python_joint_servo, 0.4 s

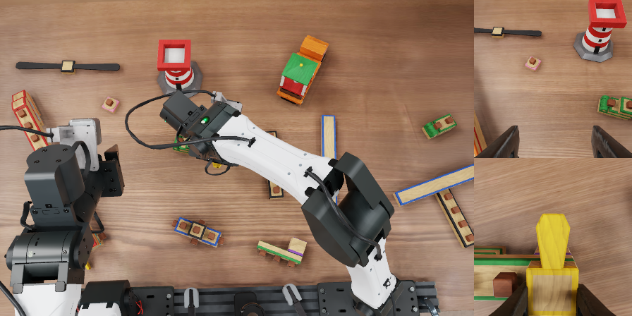R joints 49 120 94 -56 14 62, 320 44 69, 26 -6 -96, -26 -97 -1, 30. L joints 0 44 45 -39 0 0, 263 250 227, 78 1 -63, 1 -100 0, 49. Camera 27 25 885, 31 -2 -95, -3 -100 1
right.servo_j([0.850, 2.097, 1.639, -0.978, 0.243, 1.079])
right.gripper.move(0.030)
left.servo_j([0.000, 0.769, 0.780, -0.689, 0.001, -0.006])
left.gripper.move(0.049)

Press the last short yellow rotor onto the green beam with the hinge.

right.servo_j([0.851, 2.095, 1.637, -0.978, 0.243, 1.080])
right.gripper.move(0.045)
